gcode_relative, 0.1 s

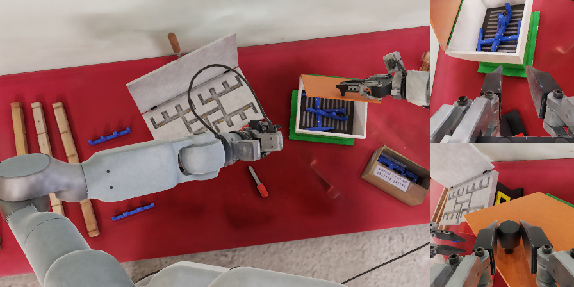R 553 -180 254, 8 84 -53, 60 -47 -65, 24. L 426 -52 199, 43 -60 -68, -90 -26 -35, 24. Camera 122 68 1431, 20 3 -98, 16 -99 0

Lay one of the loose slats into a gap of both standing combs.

T1 G91 G1 X-8.7 Y-0.1 Z-6.1 A0.2 B-4.7 C0.1 S0.0
T2 G91 G1 X-16.0 Y22.8 Z2.9 A-1.0 B1.1 C4.4 S26.6
